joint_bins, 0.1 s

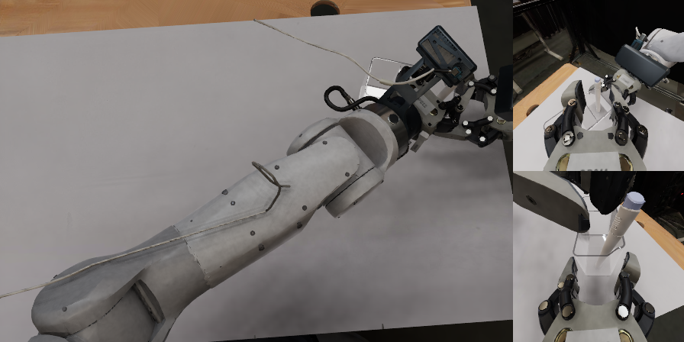R joints -42 -38 9 -43 -77 -55 -62, 471 -279 52, 30 92 -25, 95 -31 0, 66. L joints 50 -102 -23 -58 57 4 -13, 477 -277 139, 53 -79 -30, -83 -56 0, 44. Camera 167 19 921, 25 -2 -97, -8 -100 0

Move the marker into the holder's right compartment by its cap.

128 128 128 128 128 128 128 99 128 129 128 127 128 128 127 90
